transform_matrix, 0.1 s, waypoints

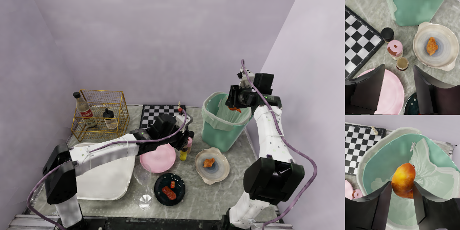R 480 -347 319, 84 20 -50, 21 -98 -4, 38. L 337 -112 203, 58 -65 -50, -75 -67 0, 52. Camera -99 -64 803, 70 0 -71, 3 -100 2
right matrix: 0.497 0.214 0.841 0.480 0.074 -0.976 0.205 -0.347 0.864 -0.039 -0.501 0.319; gripper: 0.038
left matrix: 0.329 -0.746 0.579 0.337 -0.371 -0.666 -0.647 -0.112 0.868 -0.001 -0.496 0.203; gripper: 0.052

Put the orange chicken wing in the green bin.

right matrix: 0.414 0.246 0.876 0.487 0.105 -0.969 0.223 -0.349 0.904 0.000 -0.427 0.343; gripper: 0.000
left matrix: 0.336 -0.739 0.584 0.339 -0.369 -0.674 -0.640 -0.118 0.867 0.000 -0.499 0.191; gripper: 0.053
